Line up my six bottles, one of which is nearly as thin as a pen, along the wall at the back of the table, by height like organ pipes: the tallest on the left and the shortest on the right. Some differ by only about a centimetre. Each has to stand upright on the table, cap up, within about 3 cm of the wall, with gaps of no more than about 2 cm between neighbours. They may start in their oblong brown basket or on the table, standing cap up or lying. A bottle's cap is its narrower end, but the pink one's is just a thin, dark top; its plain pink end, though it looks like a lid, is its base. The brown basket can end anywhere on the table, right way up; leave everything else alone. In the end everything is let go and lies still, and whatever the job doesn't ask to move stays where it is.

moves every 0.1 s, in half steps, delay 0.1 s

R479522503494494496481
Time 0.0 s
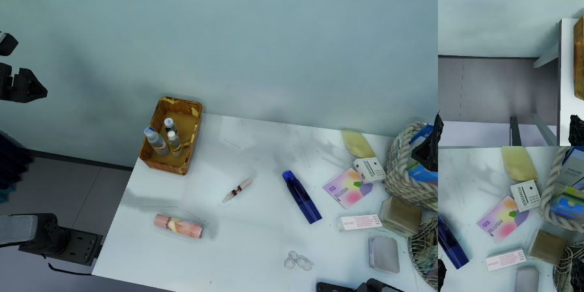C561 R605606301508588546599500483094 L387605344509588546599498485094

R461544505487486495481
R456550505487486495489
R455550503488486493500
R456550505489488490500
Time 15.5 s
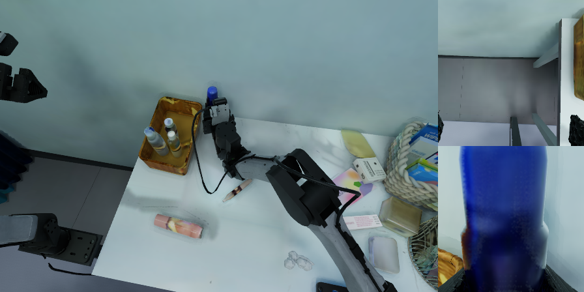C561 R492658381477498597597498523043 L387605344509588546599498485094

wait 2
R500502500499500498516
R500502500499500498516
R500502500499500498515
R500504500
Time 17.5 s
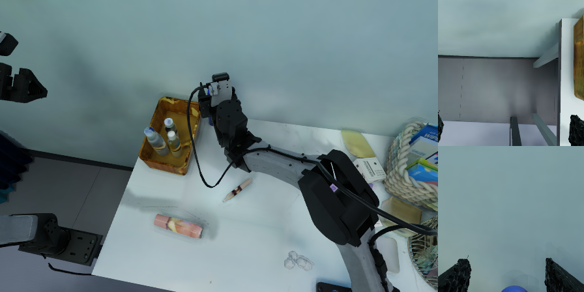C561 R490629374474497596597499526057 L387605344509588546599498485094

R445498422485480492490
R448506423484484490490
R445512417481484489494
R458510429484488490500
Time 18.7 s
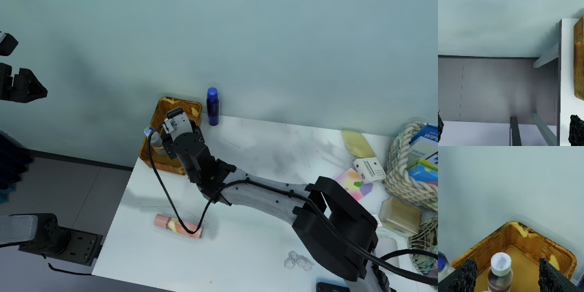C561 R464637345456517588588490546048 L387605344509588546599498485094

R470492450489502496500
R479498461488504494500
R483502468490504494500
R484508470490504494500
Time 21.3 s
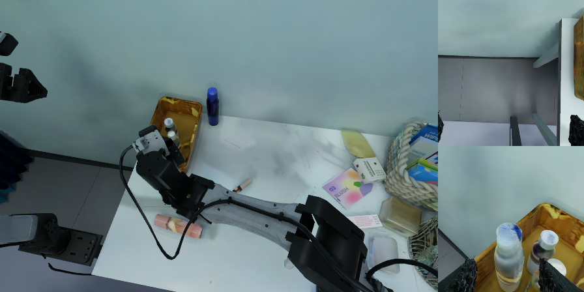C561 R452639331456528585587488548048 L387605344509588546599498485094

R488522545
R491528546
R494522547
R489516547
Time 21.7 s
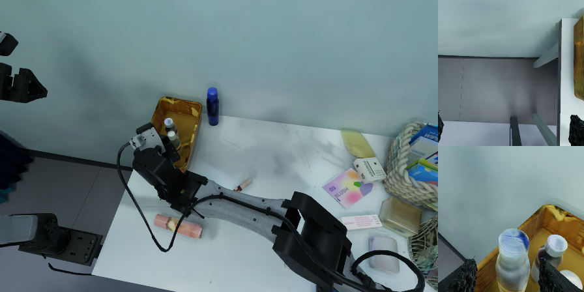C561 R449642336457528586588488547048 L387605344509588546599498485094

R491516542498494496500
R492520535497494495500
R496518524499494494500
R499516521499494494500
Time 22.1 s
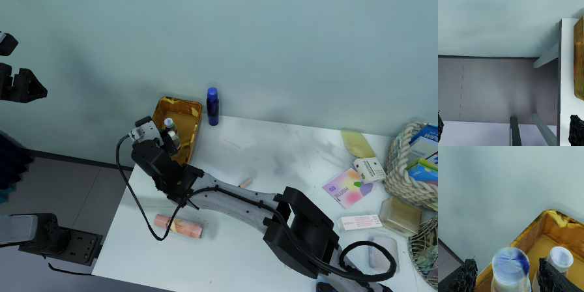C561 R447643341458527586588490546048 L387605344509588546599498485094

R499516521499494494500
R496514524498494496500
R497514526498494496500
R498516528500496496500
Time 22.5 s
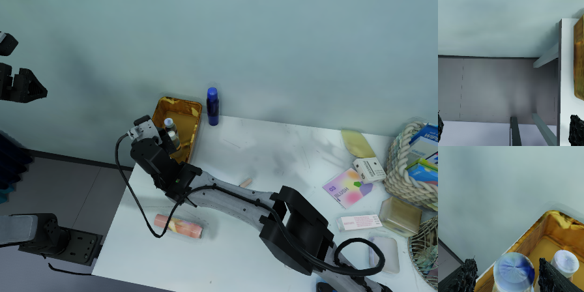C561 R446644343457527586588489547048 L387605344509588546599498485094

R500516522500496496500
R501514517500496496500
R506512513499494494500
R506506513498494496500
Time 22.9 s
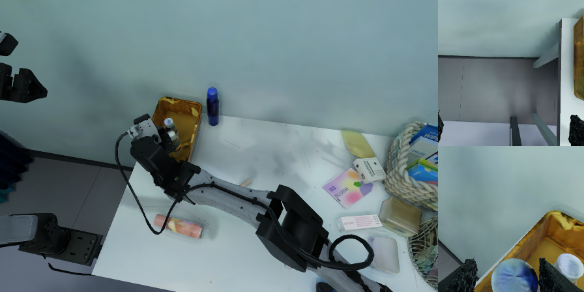C561 R445646345458527586588489547048 L387605344509588546599498485094

R506506513498494496500
R506506513498496496500
R505504511
R503502505
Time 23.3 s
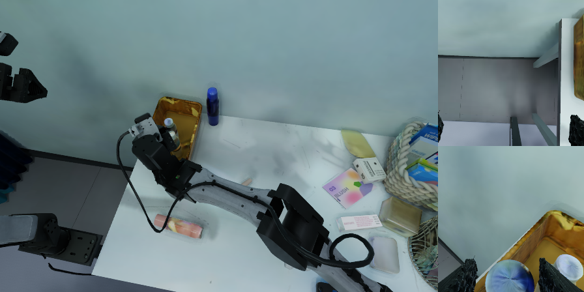C561 R445646346457528586587489548048 L387605344509588546599498485094

hold
R496500497
hold
hold
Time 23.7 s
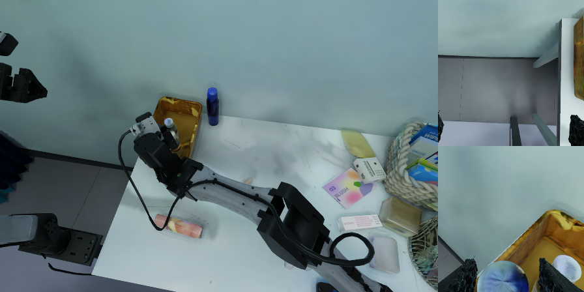C561 R446647346456529585587488549048 L387605344509588546599498485094

hold
R499498498500500500460
R499498498500500500460
R499498498500500500469
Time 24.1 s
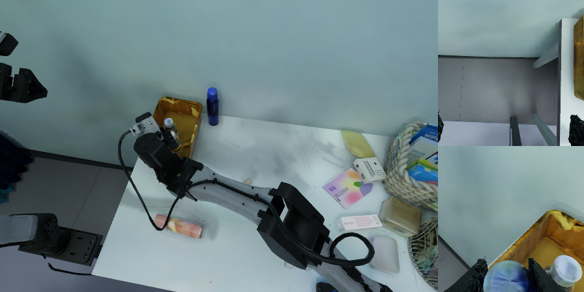C561 R446647346456529585586488549033 L387605344509588546599498485094

R500498500501500502469
R500498500501500502469
R498484492
R499472483
R500442476
R503414470504498503490
R502416472
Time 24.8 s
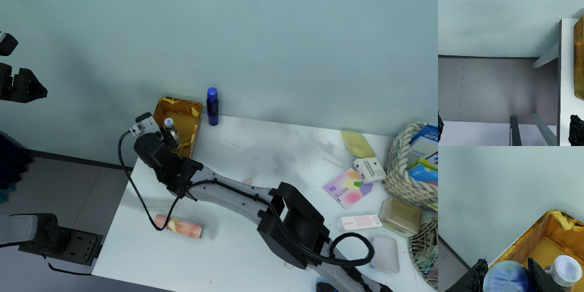C561 R446647346456530585586487549032 L387605344509588546599498485094

R503416474
R502416481505498506490
R504416485507500510490
R502416486507500510490
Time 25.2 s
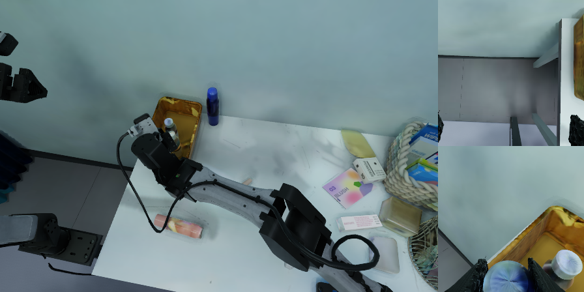C561 R446647344456533584585486550032 L387605344509588546599498485094

R502416486507500510490
R501418488508500512490
R501428493508500512490
R504454498506502508490
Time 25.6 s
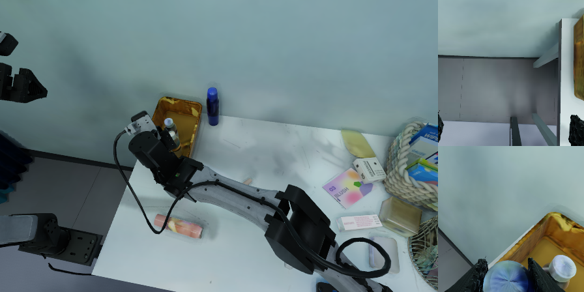C561 R445640343455531584585487551032 L387605344509588546599498485094

R504486503
R502510504
R500516504
R499516503
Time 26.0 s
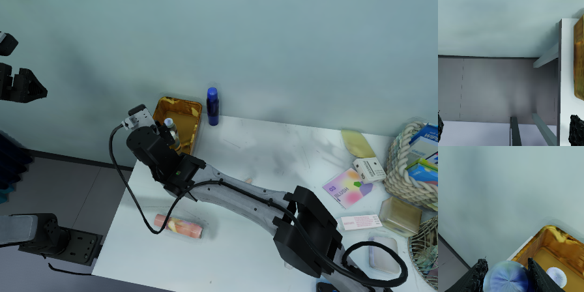C561 R446634342454528585586488550032 L387605344509588546599498485094

R499516503
R499516503
R499518503
R498518501
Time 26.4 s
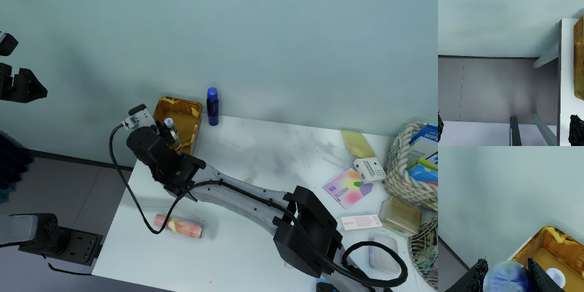C561 R446634343455527585586488549032 L387605344509588546599498485094

R498516501
R498516501
R498516501
R498516501
R501476493
R505434482
R515394466489496496490
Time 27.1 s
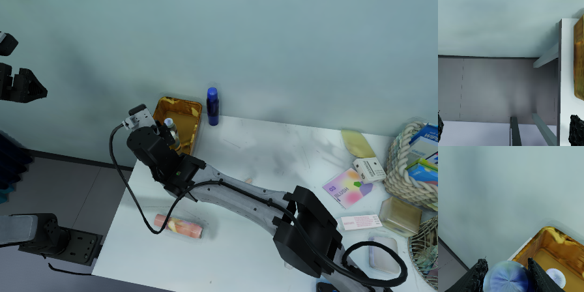C561 R446634342455527585586488549032 L387605344509588546599498485094

R526348452483494497490
R527352459487496502490
R553356462485494505490
R577382466480490505490
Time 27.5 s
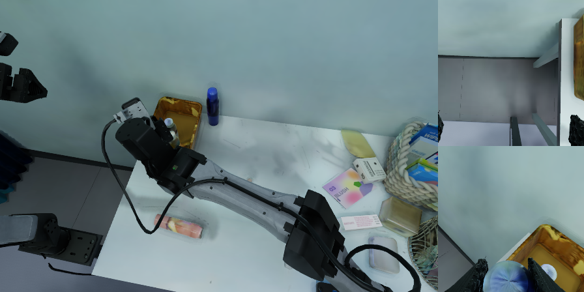C561 R447625339456534583585486550032 L387605344509588546599498485094

R594408469472488502490
R576436477477490502490
R584462500481492502490
R587488512483490501490
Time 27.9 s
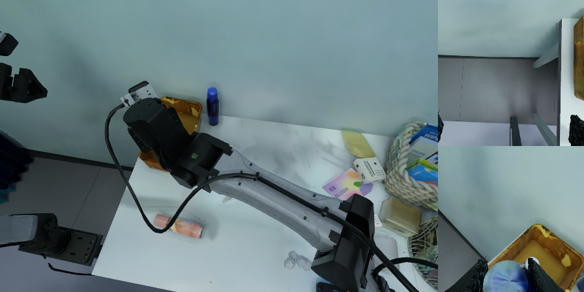C561 R456613336453539579583491554032 L387605344509588546599498485094

R598500516482488500490
R575472513489488505490
R568452518499488512490
R562446519504484514490
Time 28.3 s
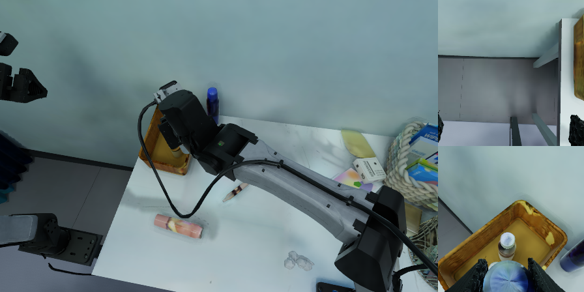C561 R469622341455549574583492556032 L387605344509588546599498485094

R570456527507482514490
R554450525509486514490
R554450534511486515490
R548450535514484516490
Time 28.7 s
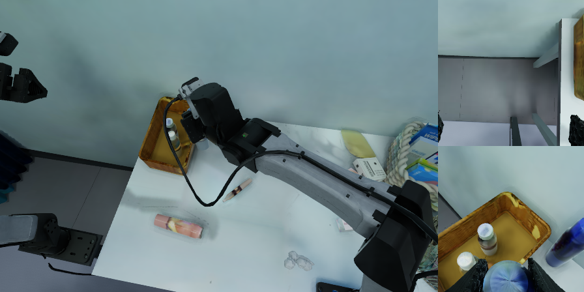C561 R480625346453551572581493558032 L387605344509588546599498485094

R553456541517482516490
R544448532516486515490
R542448538518486516490
R535450541521484517490
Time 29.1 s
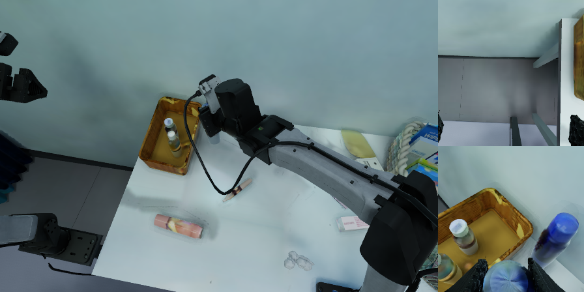C561 R488630354450549572580493560032 L387605344509588546599498485094

R540462547520482515490
R534462539518486514490
R530478545517486512490
R524500546518484509490
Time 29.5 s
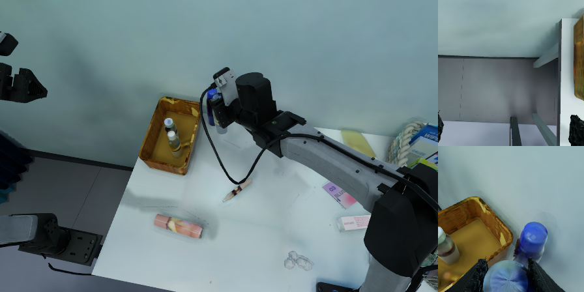C561 R495629361446542573578492562032 L387605344509588546599498485094

R524524555517482508490
R521532545512486506490
R519546540509486505490
R507538530512486506490
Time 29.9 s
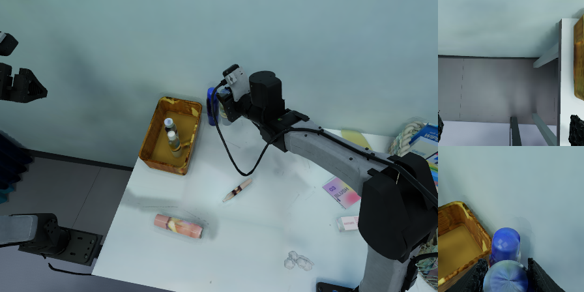C561 R500634369444536574577490563032 L387605344509588546599498485094

R502532528514484507490
R504530527514486507490
R508524525512488506490
R506508517510490506490
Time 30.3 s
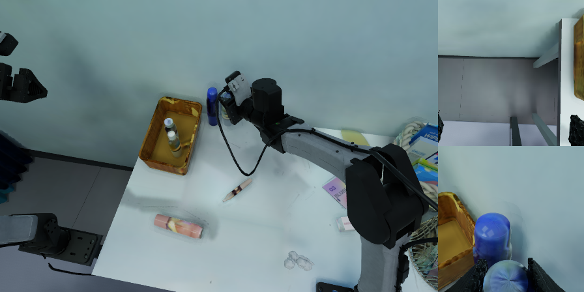C561 R501642373441533574575488565032 L387605344509588546599498485094

R502504510507492506490
R500502504505492506490
R500510504504492505490
R500520504502492504490
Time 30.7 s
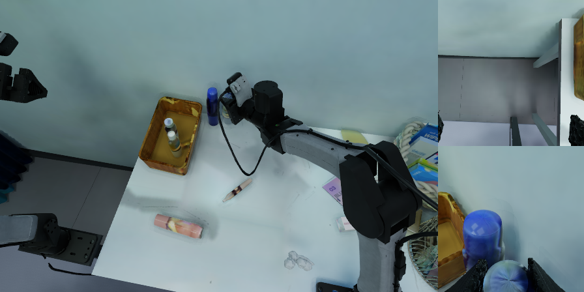C561 R502643375440530574574486565032 L387605344509588546599498485094

R503524505499492503490
R504522505499492503490
R504516505499494503490
R506508504501494502490
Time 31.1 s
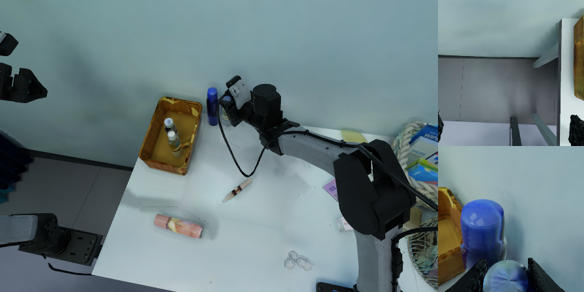C561 R501647376439530574574487566032 L387605344509588546599498485094

R504504503501494502490
R505504502501494502490
R505504502499494503490
R505504502499494503490
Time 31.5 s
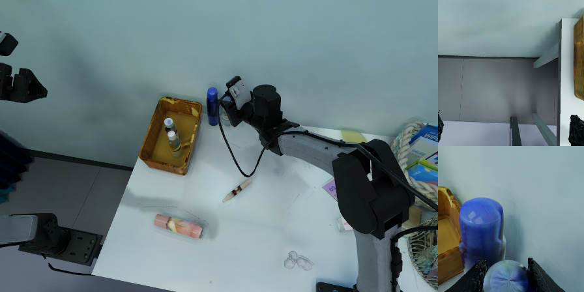C561 R501647376439529574574486566032 L387605344509588546599498485094

R505506502499494503490
R505504502
R503504501
hold
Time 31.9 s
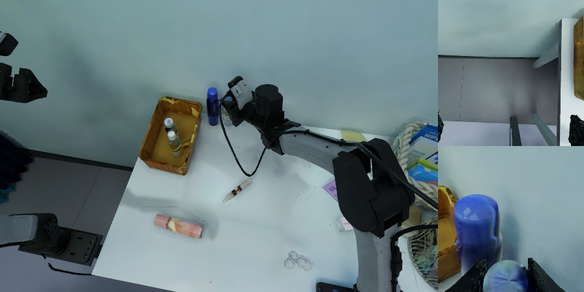C561 R502647376438529573573487567032 L387605344509588546599498485094

R496500497
R496500497
hold
hold
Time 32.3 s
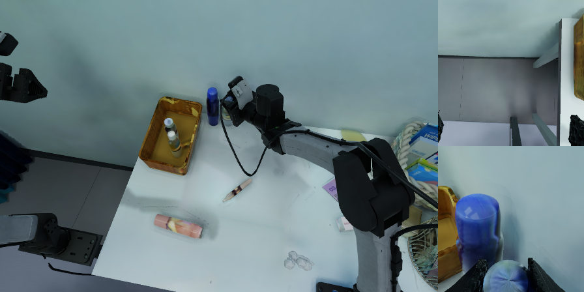C561 R502647376437529572572487568032 L387605344509588546599498485094

R498500501500500500522
R500500500500500500522
R500500500500500500520
R499504498
R499508498
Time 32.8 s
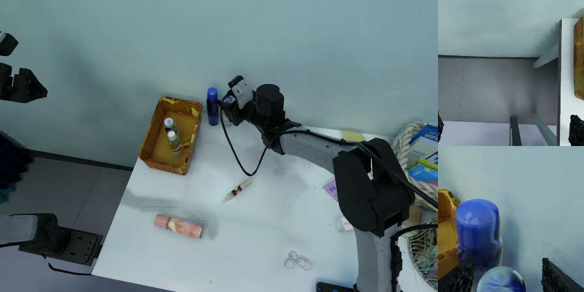C561 R502646377437527573572487568053 L387605344509588546599498485094

R499508498
R489464492
R477420484500502500500
R475392474504502505500
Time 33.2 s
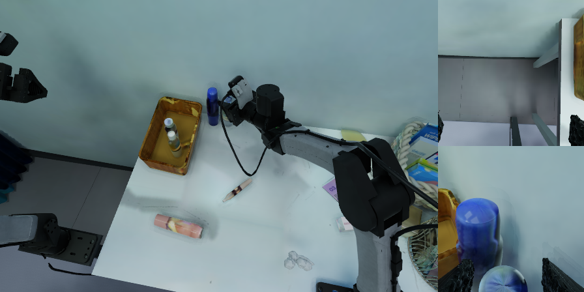C561 R502647376437528572572487568053 L387605344509588546599498485094

R473358466511502510500
R480360472514502511500
R481372460516506515500
R481400447512508516500
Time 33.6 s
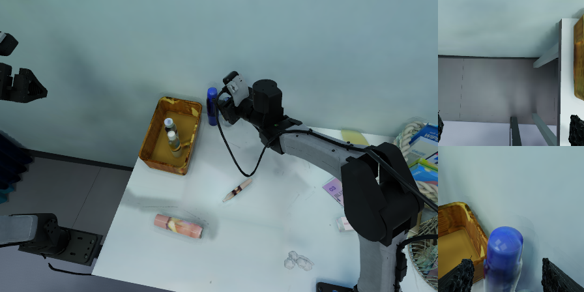C561 R497637372434526571570487570053 L387605344509588546599498485094

R469442430501510511500
R459460422493510508500
R460464428490514507500
R467476431488516503511
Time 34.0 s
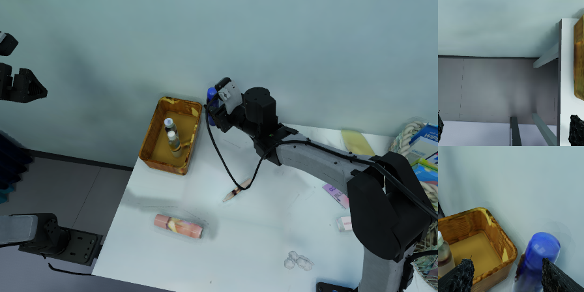C561 R491636362434526570570489570053 L387605344509588546599498485094

R474490435484516499511
R475504437480516496506
R488498455483516497500
R486496451485516496500
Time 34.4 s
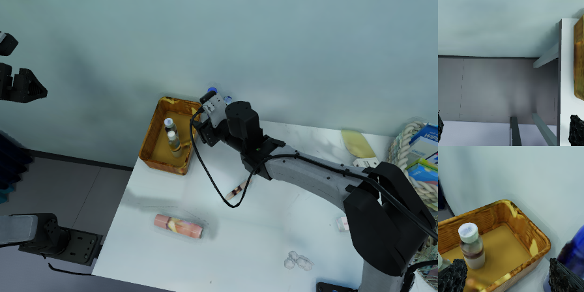C561 R483639352436532570572492569063 L387605344509588546599498485094

R481496447485516496500
R475496439484514494500
R480488448487512495500
R487484458490512498500
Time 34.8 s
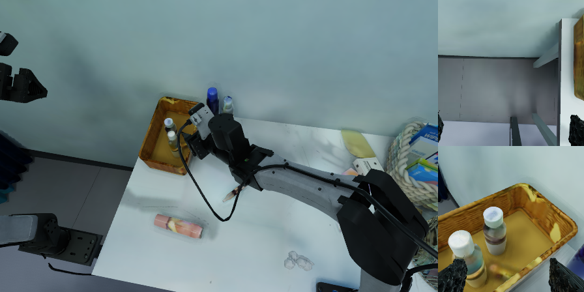C561 R476644343439540568573495569063 L387605344509588546599498485094

R493478470493514499500
R491474476495514503500
R488474475496512502500
R488472479496512502500
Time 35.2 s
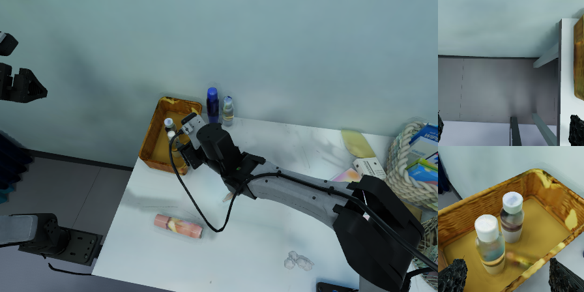C561 R473647338441544567574496568063 L387605344509588546599498485094

R493472486498512501500
R495472489499510503500
R492470493499510503500
R492470493499510503500
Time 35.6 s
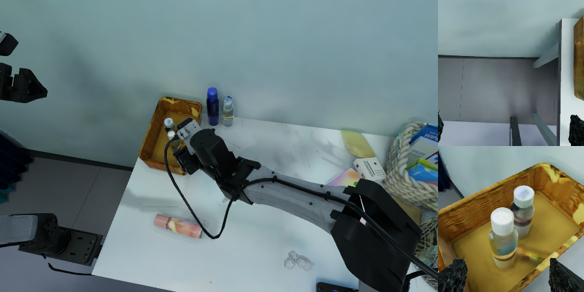C561 R471648335442546567574497567063 L387605344509588546599498485094

R489472492499510503500
R493472494499508503500
R496474497499508503500
R499474503501508502500
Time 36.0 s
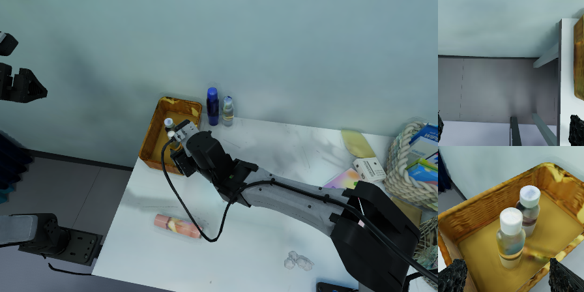C561 R470648333442546567575497567063 L387605344509588546599498485094

R499474503501508502500
R499474503501508502500
R499472503501508502500
R498476501501506502500
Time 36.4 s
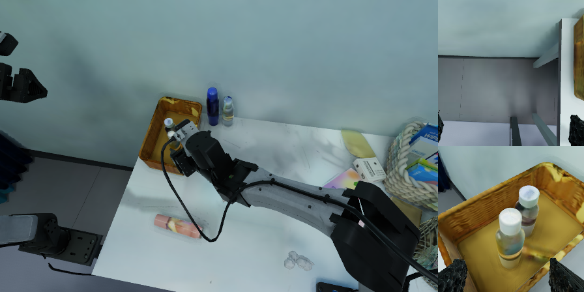C561 R470647333443546568575497566063 L387605344509588546599498485094

R502482499
R504490498
R504490500
R502486499
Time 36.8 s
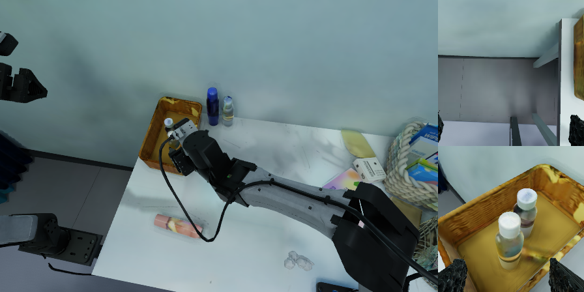C561 R470646334445547569577497564063 L387605344509588546599498485094

R500486500
R500486500
R500486500
R500486500
R500486500
R500488500
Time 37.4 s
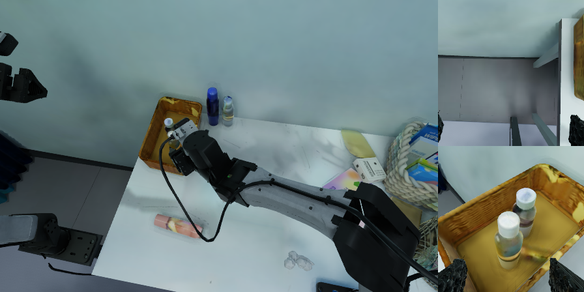C561 R470646334445547569577498564063 L387605344509588546599498485094

R498494501
hold
hold
hold
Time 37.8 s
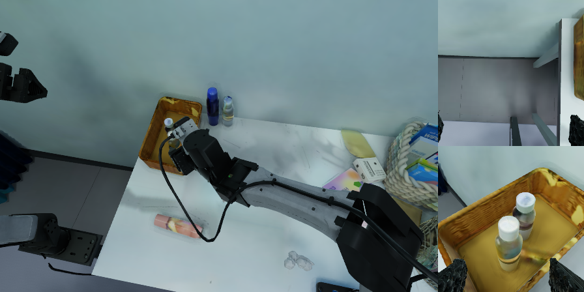C561 R470645333444546569577498564063 L387605344509588546599498485094

R488514521
R476524542
R460542561
R454584566495500494500
R472608553490500489500
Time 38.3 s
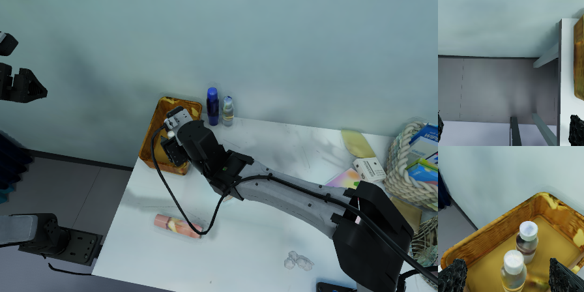C561 R464638339442539571577500563063 L387605344509588546599498485094

R482610542490500487500
R486594535490498487500
R487572528493498490500
R496568520493498490500
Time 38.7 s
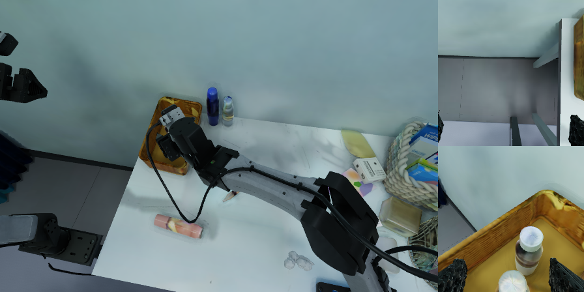C561 R460644345443540572578499563063 L387605344509588546599498485094

R505574511490498489500
R506576508490498489500
R506576508490498489500
R506576508490498489500
